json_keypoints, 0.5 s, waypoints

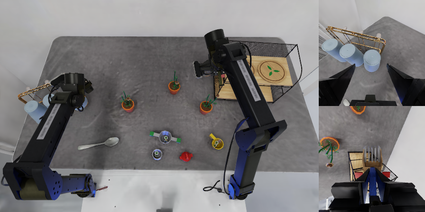R 476 -226 230, 47 -20 -86, 88 15 44, 14. L 368 387 167, 46 50 -73, 71 -71 -3, 88. Camera -7 2 887, 41 1 -91, 1 -100 -1
{"right": {"points": [419.9, -201.3, 333.1, 460.7, -228.2, 222.2, 490.8, -223.1, 237.3]}, "left": {"points": [312.2, 327.9, 255.2, 406.0, 349.2, 165.5, 329.9, 425.6, 168.9]}}

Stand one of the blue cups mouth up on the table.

{"right": {"points": [424.1, -199.9, 325.7, 470.6, -224.8, 217.5, 488.3, -221.7, 226.2]}, "left": {"points": [312.4, 327.5, 254.5, 406.4, 348.8, 164.9, 330.2, 425.2, 168.2]}}
